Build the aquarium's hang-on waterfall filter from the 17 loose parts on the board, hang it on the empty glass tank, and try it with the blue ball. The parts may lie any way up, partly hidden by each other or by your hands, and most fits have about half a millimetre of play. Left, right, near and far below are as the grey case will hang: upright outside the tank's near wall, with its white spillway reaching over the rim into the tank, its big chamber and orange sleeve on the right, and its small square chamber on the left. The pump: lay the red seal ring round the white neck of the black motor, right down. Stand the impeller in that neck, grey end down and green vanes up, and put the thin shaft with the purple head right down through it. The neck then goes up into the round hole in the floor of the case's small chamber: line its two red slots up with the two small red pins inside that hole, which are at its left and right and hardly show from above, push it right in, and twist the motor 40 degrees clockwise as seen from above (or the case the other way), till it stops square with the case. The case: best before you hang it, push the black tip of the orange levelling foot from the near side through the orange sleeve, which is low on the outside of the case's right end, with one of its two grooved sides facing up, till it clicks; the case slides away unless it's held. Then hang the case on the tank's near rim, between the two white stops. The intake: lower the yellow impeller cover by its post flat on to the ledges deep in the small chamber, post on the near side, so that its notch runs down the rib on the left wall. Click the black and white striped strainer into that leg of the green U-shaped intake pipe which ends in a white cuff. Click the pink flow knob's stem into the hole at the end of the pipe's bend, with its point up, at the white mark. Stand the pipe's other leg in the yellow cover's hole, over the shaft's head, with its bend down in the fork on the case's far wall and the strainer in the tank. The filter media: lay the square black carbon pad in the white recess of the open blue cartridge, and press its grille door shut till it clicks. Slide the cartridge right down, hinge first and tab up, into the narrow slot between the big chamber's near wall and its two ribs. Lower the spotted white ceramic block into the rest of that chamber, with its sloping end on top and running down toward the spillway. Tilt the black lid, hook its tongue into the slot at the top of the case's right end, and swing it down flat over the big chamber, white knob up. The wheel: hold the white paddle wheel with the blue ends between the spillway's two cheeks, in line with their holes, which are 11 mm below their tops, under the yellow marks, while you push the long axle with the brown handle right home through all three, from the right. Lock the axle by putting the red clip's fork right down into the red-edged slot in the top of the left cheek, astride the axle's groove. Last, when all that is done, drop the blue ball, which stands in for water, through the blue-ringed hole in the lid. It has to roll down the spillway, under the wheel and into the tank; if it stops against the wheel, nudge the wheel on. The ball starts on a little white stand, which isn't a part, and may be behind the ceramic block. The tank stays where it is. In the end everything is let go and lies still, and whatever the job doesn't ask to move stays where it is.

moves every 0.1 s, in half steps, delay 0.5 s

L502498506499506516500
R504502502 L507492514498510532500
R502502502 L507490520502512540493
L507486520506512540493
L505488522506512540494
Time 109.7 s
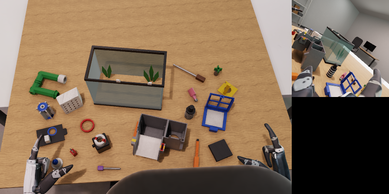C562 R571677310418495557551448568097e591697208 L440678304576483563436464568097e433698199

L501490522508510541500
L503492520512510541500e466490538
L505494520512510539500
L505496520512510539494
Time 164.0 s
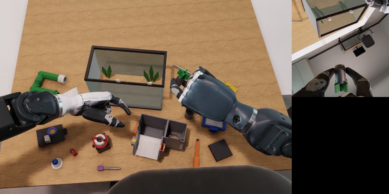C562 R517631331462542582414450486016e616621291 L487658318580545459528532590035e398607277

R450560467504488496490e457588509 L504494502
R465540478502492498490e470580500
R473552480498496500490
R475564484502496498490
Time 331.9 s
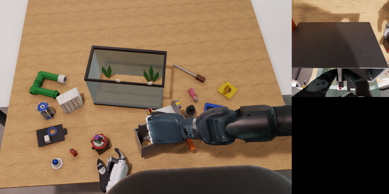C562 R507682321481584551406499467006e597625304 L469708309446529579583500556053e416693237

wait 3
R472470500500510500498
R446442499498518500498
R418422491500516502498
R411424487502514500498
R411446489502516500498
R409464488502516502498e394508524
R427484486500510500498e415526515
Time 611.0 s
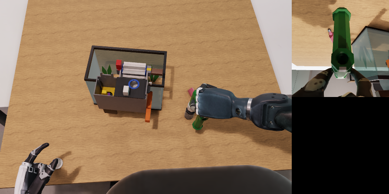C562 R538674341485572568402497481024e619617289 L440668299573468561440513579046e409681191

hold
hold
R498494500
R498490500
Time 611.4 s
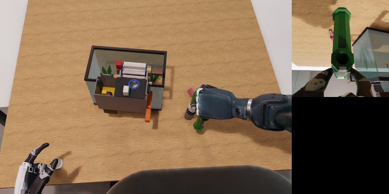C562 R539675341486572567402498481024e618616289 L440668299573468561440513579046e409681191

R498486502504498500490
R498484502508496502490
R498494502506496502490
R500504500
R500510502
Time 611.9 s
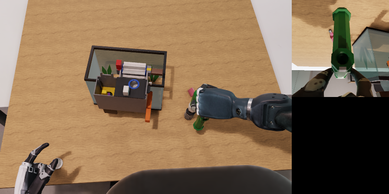C562 R539674341485573567402498481024e618616289 L440668299573468561440513579046e409681191

R500514502
R500510500
R500506500e496494504
R498504500e496494504
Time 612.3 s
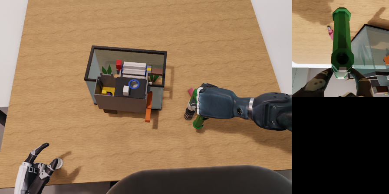C562 R538672340483570569402498478024e619615289 L440668299573468561440513579046e409681191

R496498502
R496498502
R498498502
R498500502
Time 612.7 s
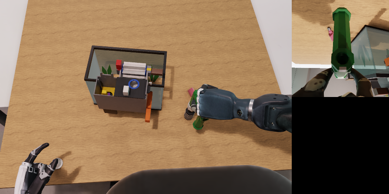C562 R539674340483571569402497479024e619616289 L440668299573468561440513579046e409681191

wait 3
R498500504
R496500504
R496500504
R498500504
R500500504
hold
hold
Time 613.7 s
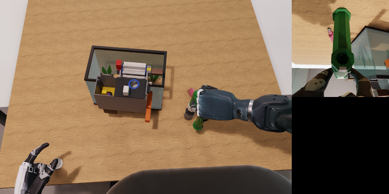C562 R538674340483570569402498478024e618615289 L440668299573468561440513579046e409681191

hold
R498502500
R498504500
R500506500
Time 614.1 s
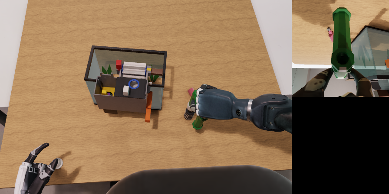C562 R538674341483570569402498478024e618616289 L440668299573468561440513579046e409681191

R500508500
R500508500
R500510498
R502510498
R502512498
R500500500500500500490
hold
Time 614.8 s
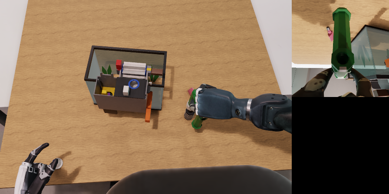C562 R537674341483570569402497478024e618616290 L440668299573468561440513579046e409681191

hold
R502504498
R506500496
R508494494
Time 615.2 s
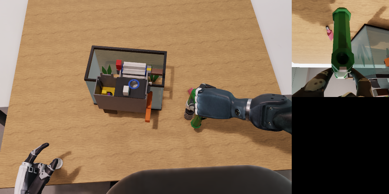C562 R537674342482569570402497478024e618616290 L440668299573468561440513579046e409681191

R504492496498508500490
R500492498498512500490
R496490498498512500490
R494490498498512500490
R494492500500510500490
R494494500500508500490
R496502500
R498508498
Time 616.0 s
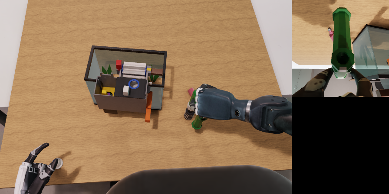C562 R538674341487571569401497484024e618616289 L440668299573468561440513579046e409681191

R500508498
R500506498
hold
hold
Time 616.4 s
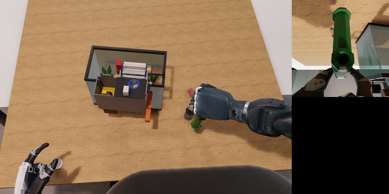C562 R538673341492572569400498491024e618616290 L440668299573468561440513579046e409681191

hold
hold
hold
hold
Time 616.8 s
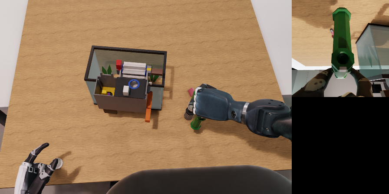C562 R538674341492572569400498492024e617616290 L440668299573468561440513579046e409681191

R500502500
R500504500
R500504500
R500506500
R500506500
R500506500
R500506500
R500506502
R502506502
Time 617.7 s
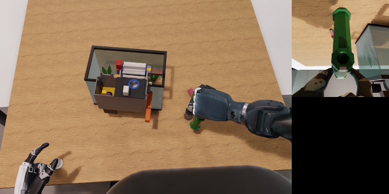C562 R538674341492571570400498491024e617616290 L440668299573468561440513579046e409681191

R502508500
R500506500
hold
hold
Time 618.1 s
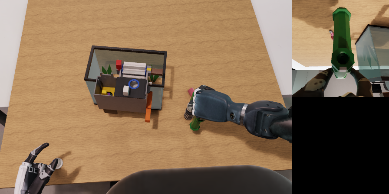C562 R537675340492571570400498491024e617617290 L440668299573468561440513579046e409681191

hold
hold
R502502502
R502508500
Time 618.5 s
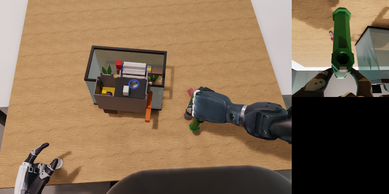C562 R537676340492571570400498491024e617618290 L440668299573468561440513579046e409681191

R500512500
R500514500
R500512498
R502512496
R502514496
R502514494
R502512494
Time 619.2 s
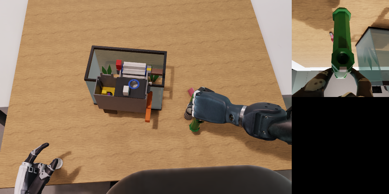C562 R537678340492571570400498491024e617619291 L440668299573468561440513579046e409681191

R502510496
R504512496
R504514494
R504514494
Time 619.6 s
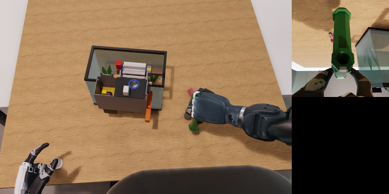C562 R537679340492571570400497491024e617620291 L440668299573468561440513579046e409681191

R504512494
R504512494
R504512494
R504512494
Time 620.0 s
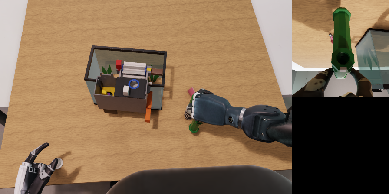C562 R538680340491570571400497491024e617620291 L440668299573468561440513579046e409681191

R504512494
R500500500500500500490
hold
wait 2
R502474498
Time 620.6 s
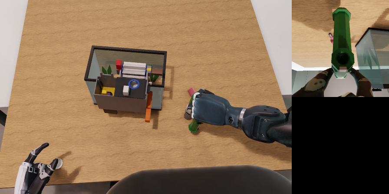C562 R537680340491570571400496491024e617620291 L440668299573468561440513579046e409681191

R502448498
R502428502
R500416508506500500490
R499440510508500500490
R502466508506500500490
R502486504
R502490502
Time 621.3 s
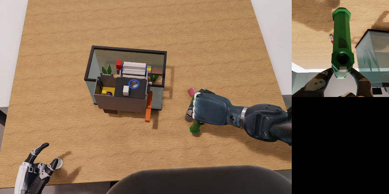C562 R538677339492573568400497491024e618618290 L440668299573468561440513579046e409681191

R500492502
R502492502
R500492502
R500492502
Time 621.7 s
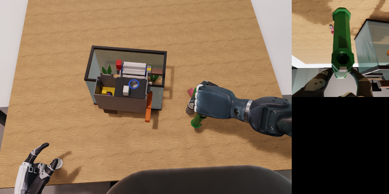C562 R538669340492571570400497491024e618613289 L440668299573468561440513579046e409681191

R500492502
R500492502
R500492502
R500492502
R500494502
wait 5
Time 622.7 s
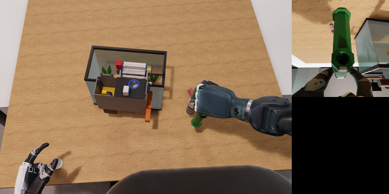C562 R538668340492571570400497491024e618612289 L440668299573468561440513579047e409681191

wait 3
R493456512
R485410521500502500490
R476372535508504500490
R474362538510502501490
R470368532508500500490
R468368532508502500490
R456374529508502500490e448412501
R444378529508502498490e436410504
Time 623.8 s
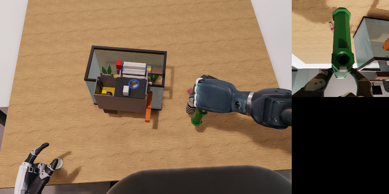C562 R536659341493573568400497492024e617607289 L440668299573468561440513579047e409681191

R418386525510500499490
R396398522510500501490
R397442512506500498490
R401470506504500496490e409454518
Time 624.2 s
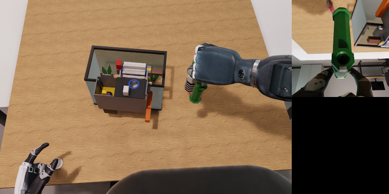C562 R532637347495572569400497496024e611595289 L440668299573468561440513579047e409681191

R408482504e411460515
R436482502
R434486500504500500490
R430496504
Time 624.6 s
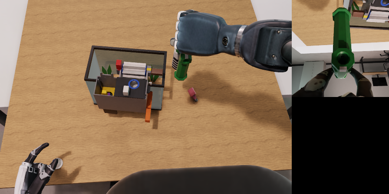C562 R520618353497570571400497499024e598582291 L440668299573468561440513579047e409681191

R416498505502502498490
R434500498e436486506
R434502498500500498490e434486502
R430496504502504500490
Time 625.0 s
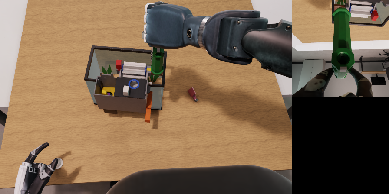C562 R506615354499570572400498500024e584576294 L440668299573468561440513579047e409681191

R416492505
R436500498
R438516500500500496490
R436526506500504496490
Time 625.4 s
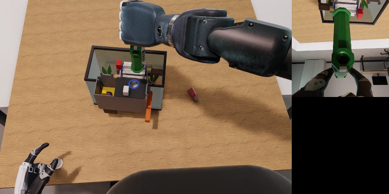C562 R494614354501570571400499502024e573575296 L440668299573468561440513579047e409681191

R436530504
R456550497
R480558499
R496556504e491516509
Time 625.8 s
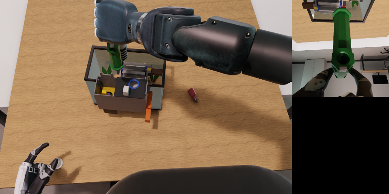C562 R482613355502569572400498504024e561574297 L440668299573468561440513579047e409681191

R498538504e494510506
R498528502
R496522500
R498528502
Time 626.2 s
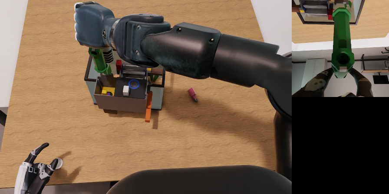C562 R473618355503569573400499505024e552577298 L440668299573468561440513579047e409681191

R500526504
R500524504
R498522502
R498518502
